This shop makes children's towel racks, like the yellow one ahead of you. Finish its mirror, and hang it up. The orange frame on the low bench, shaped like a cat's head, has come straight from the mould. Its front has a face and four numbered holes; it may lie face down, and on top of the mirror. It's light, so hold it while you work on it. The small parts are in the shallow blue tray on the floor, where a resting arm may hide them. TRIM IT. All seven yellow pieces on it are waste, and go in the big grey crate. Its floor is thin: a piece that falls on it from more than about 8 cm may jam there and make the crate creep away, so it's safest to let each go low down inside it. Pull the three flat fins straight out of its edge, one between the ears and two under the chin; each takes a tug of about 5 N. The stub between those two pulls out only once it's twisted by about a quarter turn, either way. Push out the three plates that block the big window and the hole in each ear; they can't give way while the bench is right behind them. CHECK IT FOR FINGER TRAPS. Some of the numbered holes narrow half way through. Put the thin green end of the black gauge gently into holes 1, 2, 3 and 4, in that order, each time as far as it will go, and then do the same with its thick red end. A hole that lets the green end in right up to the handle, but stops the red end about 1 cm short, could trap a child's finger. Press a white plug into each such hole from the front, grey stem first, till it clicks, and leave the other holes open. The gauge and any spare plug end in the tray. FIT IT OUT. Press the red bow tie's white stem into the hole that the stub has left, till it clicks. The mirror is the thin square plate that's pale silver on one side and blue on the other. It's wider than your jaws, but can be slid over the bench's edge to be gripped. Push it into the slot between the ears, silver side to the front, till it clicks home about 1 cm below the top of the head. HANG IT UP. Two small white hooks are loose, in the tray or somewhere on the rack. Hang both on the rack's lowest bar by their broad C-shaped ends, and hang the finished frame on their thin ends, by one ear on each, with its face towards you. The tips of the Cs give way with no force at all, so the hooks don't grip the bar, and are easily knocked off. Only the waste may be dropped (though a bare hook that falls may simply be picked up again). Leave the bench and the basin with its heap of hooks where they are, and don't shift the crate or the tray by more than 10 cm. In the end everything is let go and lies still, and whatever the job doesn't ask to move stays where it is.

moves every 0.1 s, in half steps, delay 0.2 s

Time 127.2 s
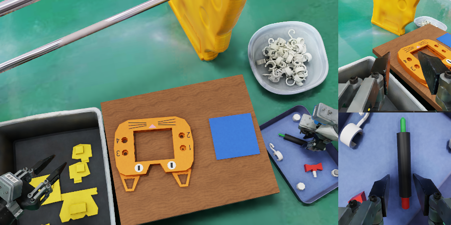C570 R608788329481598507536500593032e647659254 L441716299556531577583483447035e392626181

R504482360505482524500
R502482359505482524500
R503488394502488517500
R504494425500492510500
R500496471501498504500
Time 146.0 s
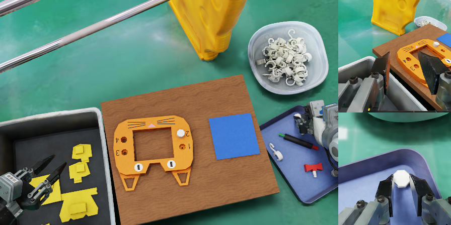C570 R605792355486582556597500524021e644665253 L441716299556531577583483447035e392626181

R497436497500498500490
R481408494500492500490
R470392487498488500490
R458374487498484502490
R454368484500482502490
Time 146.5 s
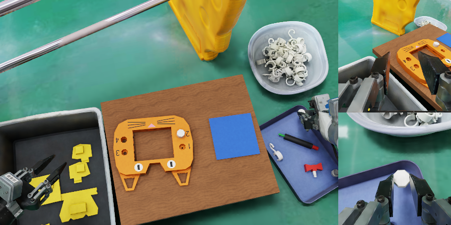C570 R604774353485582555596499528021e651654252 L441716299556531577583483447035e392626181

R451368483500482500490
R449372479498482500490
R428398476498480500490
R413424475500480500490
R383462466500480502490
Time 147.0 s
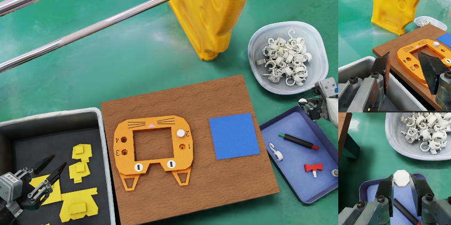C570 R590743348477584550590499543021e658638253 L441716299556531577583483447035e392626181

R374484466500482500490
R359498461500482502490
R361500461500482502490
R363500464500482502490e459568536
R363500464502482502490e453560545
